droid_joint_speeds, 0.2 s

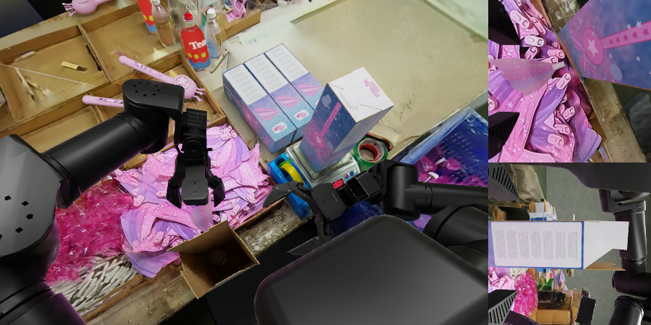R joints 40 -64 11 -136 -34 -21 42, 176 -19 226, 1 100 1, 100 -1 0, 108. L joints 74 164 56 -81 15 -57 -80, 332 101 130, -27 21 -94, 41 91 8, 85. Camera 156 53 780, 32 -17 -93, -46 -89 0

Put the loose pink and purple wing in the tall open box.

[0.00, 0.01, 0.01, 0.00, 0.01, -0.01, 0.01, 0.00, 0.20, -0.09, -0.03, -0.21, -0.39, 0.22, 0.22, 0.21]
